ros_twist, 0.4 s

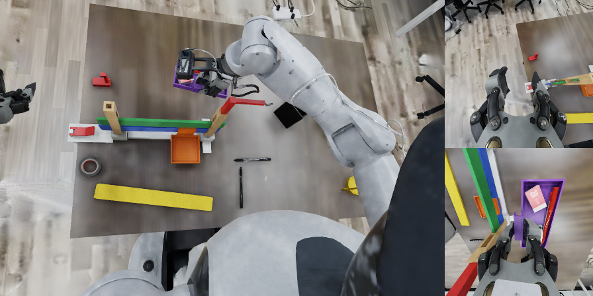R 488 66 201, 2 34 -94, 99 -14 -3, 18. L 434 490 270, 82 -16 -56, -19 -98 0, 47. Camera 141 208 875, 24 -26 -94, -6 -96 26

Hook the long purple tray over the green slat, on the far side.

right_twist: {linear: {x: -0.061, y: 0.098, z: 0.026}, angular: {x: -0.03, y: -0.01, z: 0.13}}
right_gripper: {position: 0.000}
left_twist: {linear: {x: 0.000, y: 0.000, z: 0.000}, angular: {x: 0.00, y: 0.00, z: 0.00}}
left_gripper: {position: 0.047}
